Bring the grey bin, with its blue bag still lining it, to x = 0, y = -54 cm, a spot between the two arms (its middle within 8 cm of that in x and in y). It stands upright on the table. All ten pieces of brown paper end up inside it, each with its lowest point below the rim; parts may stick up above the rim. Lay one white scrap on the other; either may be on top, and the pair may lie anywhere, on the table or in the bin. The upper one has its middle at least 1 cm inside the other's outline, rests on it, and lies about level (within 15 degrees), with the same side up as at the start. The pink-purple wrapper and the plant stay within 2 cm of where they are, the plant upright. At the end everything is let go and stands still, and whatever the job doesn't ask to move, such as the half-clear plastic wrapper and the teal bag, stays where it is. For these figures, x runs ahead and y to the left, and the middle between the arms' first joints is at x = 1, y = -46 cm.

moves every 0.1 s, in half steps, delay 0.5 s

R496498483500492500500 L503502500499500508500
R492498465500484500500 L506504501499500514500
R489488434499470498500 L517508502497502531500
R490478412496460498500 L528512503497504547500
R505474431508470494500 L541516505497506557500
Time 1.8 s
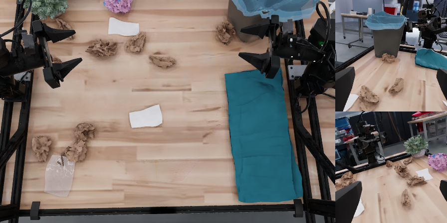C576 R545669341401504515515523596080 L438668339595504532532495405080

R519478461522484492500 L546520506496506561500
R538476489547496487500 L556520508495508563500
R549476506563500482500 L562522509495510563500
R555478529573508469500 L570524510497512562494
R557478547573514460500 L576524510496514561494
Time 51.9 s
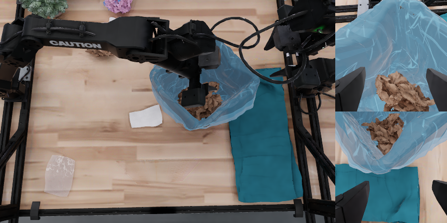C576 R557652319457590494488501599064 L524659315569572500494506400059

L385560574492480535510
L391580566496484539511
L394590564499488543506
L399596563499488543509
L399596560499490543506
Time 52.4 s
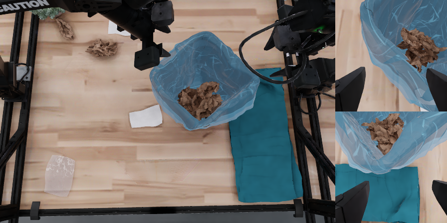C576 R557652319457590494488501599064 L491654336553585500506496400062

L405590555498490541500
L414584550495490538500
L438560535496492527500
L461538522497496518500
L484516508499500508500
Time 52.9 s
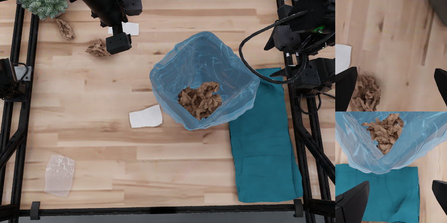C576 R557652319457590494488501599064 L465676352520598502519498402078

L494506502
hold
hold
hold
hold
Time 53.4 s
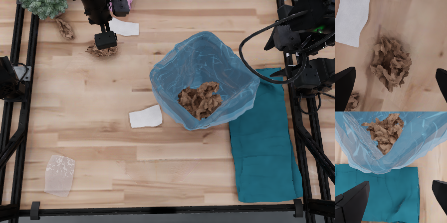C576 R557652319457590494488501599064 L451689360499600499524500403078

L490516498498504501500
L482532497498508501500
L471574496498518501500
L462604495500526500500
L475610498500520500500
L492598499502512499500
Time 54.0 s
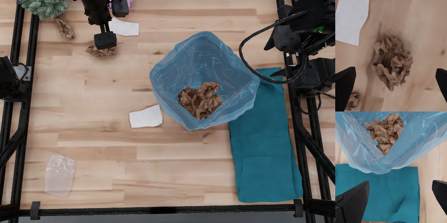C576 R557652319457590494488501599064 L450690360498600499523500403078

L501568502
L500546500
L500520500500502500460
L499508498500502500460
L502500499500500500460
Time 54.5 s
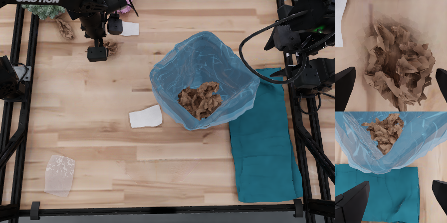C576 R557652319457590494488501599064 L444712359498600500509500400078

L500500500500500500460
L500500500500500500460
L499500498498500501460
hold
hold
